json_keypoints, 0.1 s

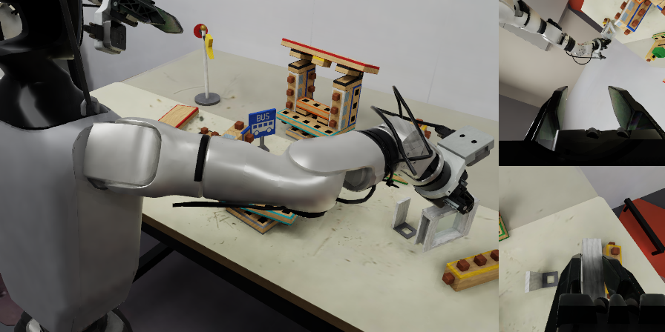R 382 -407 108, 62 -38 -69, -48 -88 6, 22. L 235 39 336, 5 -96 -28, 85 19 -49, 49. Camera -253 -467 541, 67 49 -55, 59 -81 0
{"right": {"points": [307.8, -361.0, 190.4, 391.6, -388.8, 106.5, 371.7, -425.3, 109.0]}, "left": {"points": [229.5, 154.5, 370.0, 264.3, 45.9, 319.4, 205.8, 33.1, 353.2]}}

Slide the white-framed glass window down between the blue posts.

{"right": {"points": [292.8, -335.2, 233.2, 379.4, -343.6, 150.0, 375.9, -363.2, 150.8]}, "left": {"points": [217.5, 139.1, 328.8, 246.3, 36.1, 264.0, 208.6, 14.8, 318.7]}}
